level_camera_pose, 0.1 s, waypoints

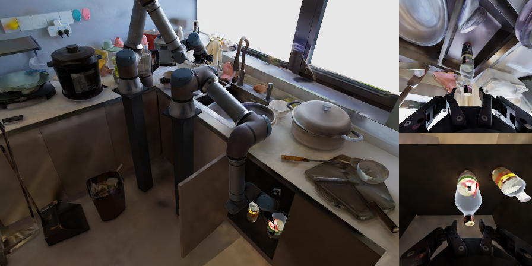R 528 1321 1026, 56 70 44, -61 0 79, 62. L 59 720 1829, 27 71 65, -93 1 37, 62. Camera 897, 1 60 80, 100 -2 0
R632830507556570544439500579062 L515680707527571565407501537062

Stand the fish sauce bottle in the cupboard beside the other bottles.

R631829506556570544439500579062 L514679706527571565407501537062
